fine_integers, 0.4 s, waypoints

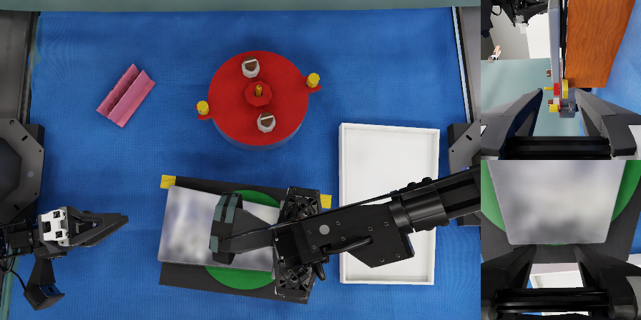R -126 -76 102, -1 0 -100, 99 -14 -1, 40. L -89 209 84, 18 -98 -1, 0 1 -100, 34. Camera -141 -7 792, 21 2 -98, 1 -100 -2
-12554,-7609,10181,-23629,-20607,29,4046,-8875,20892,8365,-1964,21347,-21210,3394

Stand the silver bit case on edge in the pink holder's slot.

-11822,-4187,9869,-23602,-20627,-34,4014,-8846,20911,8355,-1963,21347,-21210,3376
